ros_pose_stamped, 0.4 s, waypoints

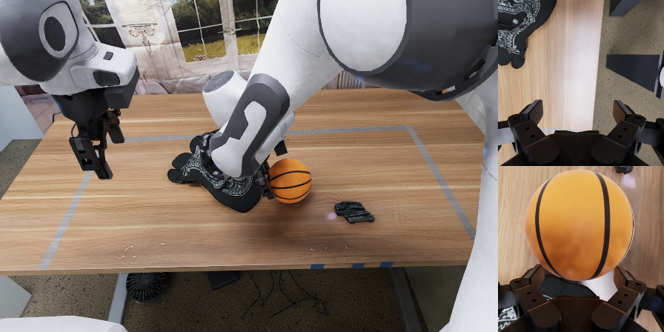R 473 -52 57, 2 -32 -95, -100 -4 -1, 85. L 350 246 296, 0 0 -100, -100 0 0, 85. Camera -65 15 678, 70 -2 -72, -6 -100 -3
right_pose: {position: {x: 0.4733, y: -0.0521, z: 0.0571}, orientation: {x: 0.711, y: -0.684, z: 0.119, w: 0.109}}
right_gripper: {position: 0.0850}
left_pose: {position: {x: 0.3496, y: 0.2458, z: 0.2960}, orientation: {x: 0.709, y: -0.706, z: 0.002, w: 0.001}}
left_gripper: {position: 0.0849}

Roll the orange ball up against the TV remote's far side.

right_pose: {position: {x: 0.4687, y: -0.1150, z: 0.0599}, orientation: {x: 0.720, y: -0.677, z: 0.113, w: 0.107}}
right_gripper: {position: 0.0845}
left_pose: {position: {x: 0.3492, y: 0.2465, z: 0.2962}, orientation: {x: 0.709, y: -0.706, z: 0.002, w: 0.001}}
left_gripper: {position: 0.0845}
